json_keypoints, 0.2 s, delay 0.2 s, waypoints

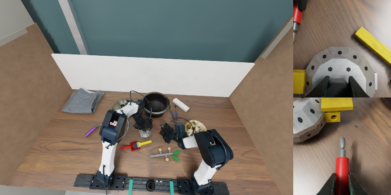R 325 -67 34, 46 66 -59, 82 -57 0, 13. L 325 54 69, -26 -44 -86, -86 51 0, 20. Camera -84 45 882, 67 1 -74, 5 -100 2
{"right": {"points": [269.8, -146.4, 105.0, 311.3, -57.2, 34.4, 338.5, -76.1, 34.3]}, "left": {"points": [356.1, 106.7, 172.8, 308.2, 64.5, 69.3, 342.7, 44.2, 69.4]}}

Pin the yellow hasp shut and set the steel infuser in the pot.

{"right": {"points": [271.6, -133.9, 103.2, 310.3, -43.2, 34.1, 327.7, -53.0, 33.9]}, "left": {"points": [353.8, 108.0, 169.9, 311.2, 62.7, 66.3, 335.3, 48.4, 66.4]}}
